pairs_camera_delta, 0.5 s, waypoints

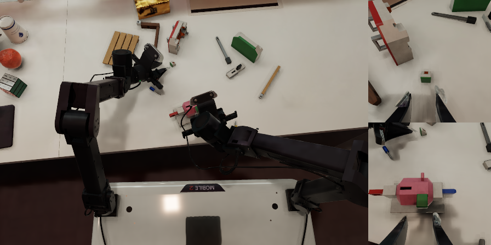R 58 -24 846, -25 -41 88, 93 -34 11, 27. L -82 -206 990, 68 -36 64, 63 73 -26, 29. Camera 902, -1 -33 -95

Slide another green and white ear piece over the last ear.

R: position x=+0 y=+0 z=+0 rotation rx=-0.1 ry=+0.0 rz=+0.1 grip=+2 | L: position x=+28 y=-14 z=+26 rotation rx=-0.3 ry=+0.2 rz=-0.1 grip=+1
